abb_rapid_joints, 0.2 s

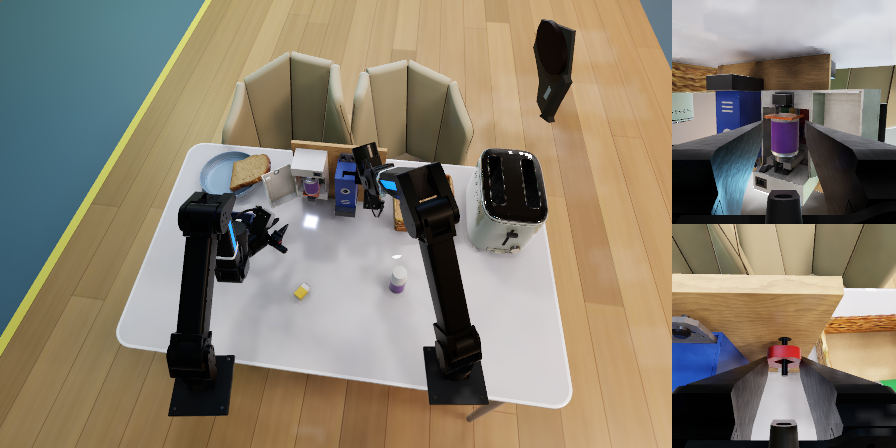R joints 20 131 87 -2 18 -159, 560 -152 190, 69 -13 -71, -18 -98 1, 27. L joints -4 154 53 81 33 10, 452 134 101, 73 -60 -33, 64 77 -1, 35. Camera -191 -28 1101, 54 0 -84, -4 -100 -3
T_ROB_R: MoveAbsJ [20.2,130.8,87.3,-2.3,18.4,-159.4], vmax, fine, tool0;
T_ROB_R: g_MoveTo 27.5;
T_ROB_L: MoveAbsJ [-3.9,154.0,52.5,81.3,32.8,10.0], vmax, fine, tool0;
T_ROB_L: g_MoveTo 35.0;

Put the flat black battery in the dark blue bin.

T_ROB_R: MoveAbsJ [20.1,131.4,87.6,-1.7,18.3,-159.7], vmax, fine, tool0;
T_ROB_R: g_MoveTo 0.0;
T_ROB_L: MoveAbsJ [-14.2,154.8,53.4,84.6,11.6,1.9], vmax, fine, tool0;
T_ROB_L: g_MoveTo 39.3;
